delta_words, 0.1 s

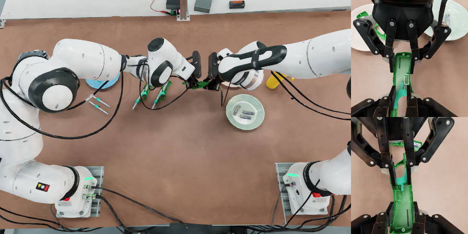R 136 967 509, -52 85 3, 7 0 100, 37. L 82 950 508, 49 87 1, 2 0 -100, 22. Camera 1050, -2 95 32, 100 2 0

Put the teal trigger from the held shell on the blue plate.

R right 0 tipaway 0 close 37 L left 2 up 1 near 2 tipaway 0 close 22
